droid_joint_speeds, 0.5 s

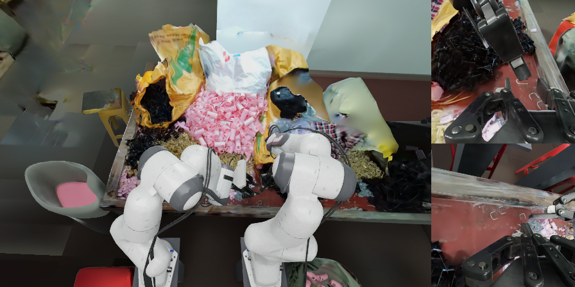R joints -10 9 -9 -144 21 113 -37, 300 -272 94, -45 49 -75, 10 86 50, 0. L joints -41 21 -6 -136 -118 136 -23, 301 -246 92, -7 -86 -50, -100 8 0, 43. Camera -143 2 1241, 54 -2 -84, -1 -100 2

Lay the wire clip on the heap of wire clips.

[0.00, 0.00, 0.00, 0.00, 0.00, 0.00, 0.00, 1.00, 0.00, 0.00, 0.00, 0.00, 0.00, 0.00, 0.00, 0.97]
